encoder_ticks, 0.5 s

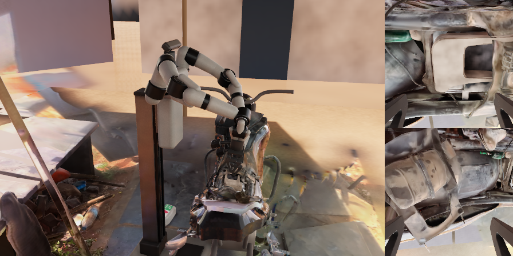R joints -67 53 -71 -76 -72 -75 -15, 427 -288 1004, -15 10 -98, -10 99 12, 86. L joints -67 0 -105 -63 -17 -20 -56, 393 -28 855, -14 12 -98, -12 98 14, 87. Torso joints 720. Base. Camera 662 -1639 1674, -28 90 -34, 95 30 0
1286,2650,1240,1187,1233,1198,1874,86,1283,2052,858,1329,1858,1826,1415,87,720,0,0,2048

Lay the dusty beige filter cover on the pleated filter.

1262,2637,1199,1204,1225,1213,1905,88,1259,2061,864,1307,1874,1826,1405,88,720,0,0,2048
